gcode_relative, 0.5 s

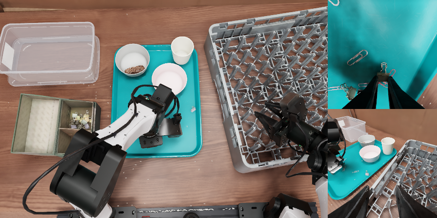R 272 -206 204, 69 60 -40, 65 -76 -2, 39. L 246 109 26, -6 4 -100, -99 -16 6, 16. Camera 61 61 906, 30 0 -95, -3 -100 -1

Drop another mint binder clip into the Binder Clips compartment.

T1 G91 G1 X0.0 Y0.0 Z0.0 A0.0 B0.0 C0.0 S39.8
T2 G91 G1 X1.2 Y-0.9 Z26.9 A-0.3 B-0.7 C-0.2 S11.8
